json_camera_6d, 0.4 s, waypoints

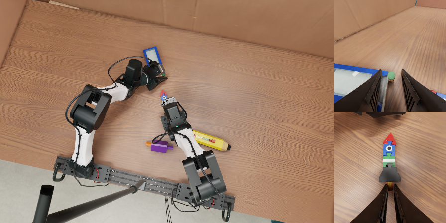R 16 17 1173, -15 -26 95, 95 -30 7, 13. L -22 -172 1212, 78 -25 58, 44 88 -21, 38. Camera 1172, 0 -24 -97
{"right": {"position": [0.016, 0.017, 1.173], "rotation": [-0.269, -0.918, -0.291, 0.952, -0.300, 0.067], "gripper": 0.013}, "left": {"position": [-0.022, -0.172, 1.212], "rotation": [0.451, -0.415, -0.790, 0.435, 0.875, -0.211], "gripper": 0.038}}

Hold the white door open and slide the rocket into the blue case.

{"right": {"position": [0.015, 0.021, 1.178], "rotation": [-0.274, -0.922, -0.274, 0.951, -0.302, 0.065], "gripper": 0.008}, "left": {"position": [-0.022, -0.172, 1.212], "rotation": [0.451, -0.419, -0.788, 0.432, 0.875, -0.218], "gripper": 0.010}}
